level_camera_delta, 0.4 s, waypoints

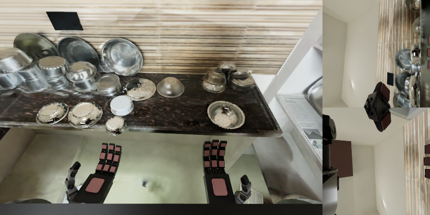R 289 623 217, 75 -40 53, -66 -38 65, 110, tips -34 85 168, 48 203 221, 45 230 197, 44 249 165. L -316 636 266, -68 -13 72, -73 -1 -69, 117, tips -33 -91 164, 57 -218 211, 52 -243 184, 48 -261 153. Base. Camera 685, 0 75 66, 100 1 0

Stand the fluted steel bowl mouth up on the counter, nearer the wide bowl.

R500500500500500500501t500500500i500500500m500500500r500500500 L500500500500500500501i501500500m500500500r501500500 B501520500
